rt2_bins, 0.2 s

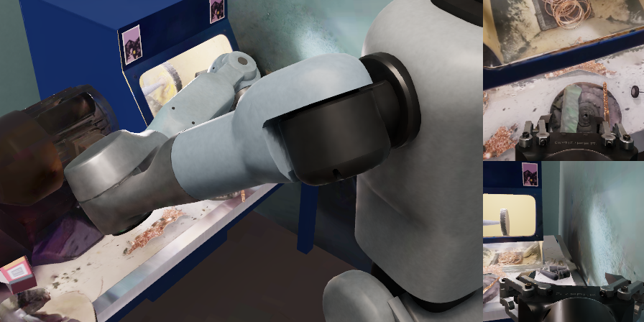R 426 -222 170, 96 12 -27, 13 -99 0, 104. L 538 72 41, 35 1 -94, 2 -100 0, 56. Camera -420 566 877, 69 -41 -60, -52 -86 0

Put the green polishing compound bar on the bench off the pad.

0 128 128 128 128 128 128 0 129 127 122 128 128 128 119
